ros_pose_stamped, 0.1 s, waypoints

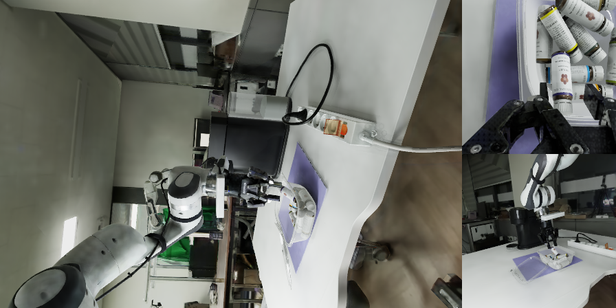R 663 -39 77, -29 -10 -95, -5 100 -9, 45. Camera 26 -475 310, 89 45 -10, -6 -11 -99
pose: {position: {x: 0.6633, y: -0.0386, z: 0.0775}, orientation: {x: 0.018, y: -0.988, z: 0.046, w: 0.147}}
gripper: {position: 0.0447}

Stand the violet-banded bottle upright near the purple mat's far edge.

pose: {position: {x: 0.6645, y: -0.0403, z: 0.0571}, orientation: {x: 0.021, y: -0.989, z: 0.052, w: 0.138}}
gripper: {position: 0.0444}
